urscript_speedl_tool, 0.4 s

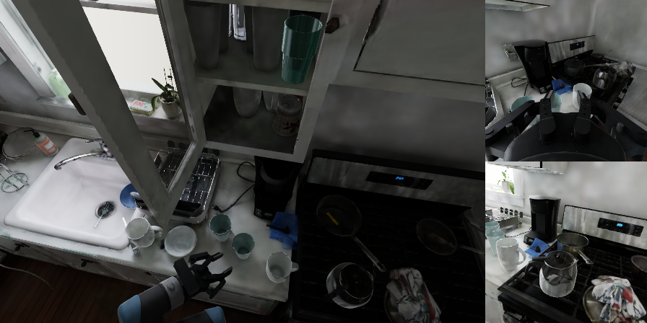R -58 827 216, 75 39 54, 59 -1 -81, 45. Camera 1131, 0 80 60, 100 0 0

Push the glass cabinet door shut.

speedl(in_tool([0.074, -0.116, -0.187, 0.15, -0.14, -0.08]), a=5)
rq_move(176)
